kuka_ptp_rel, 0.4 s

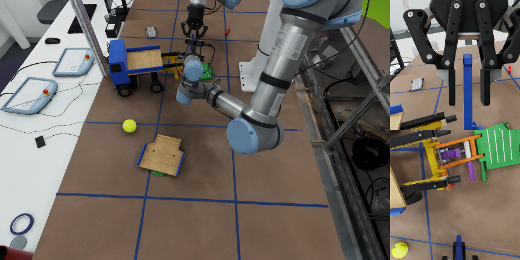R joints 31 -37 103 -88 109 164, 430 87 302, 14 42 -90, -99 -2 -16, 32. L joints -41 -113 -89 -185 -122 -9, 438 115 257, 9 -91 -40, -99 -3 -16, 9. Camera 379 1118 998, 2 -57 -82, -100 -3 0

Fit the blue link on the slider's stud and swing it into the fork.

R: PTP_REL {A1 -0.03, A2 -0.03, A3 -0.04, A4 0.06, A5 -0.02, A6 0.01}
R: GRIP(0.4)
L: GRIP(0.0)
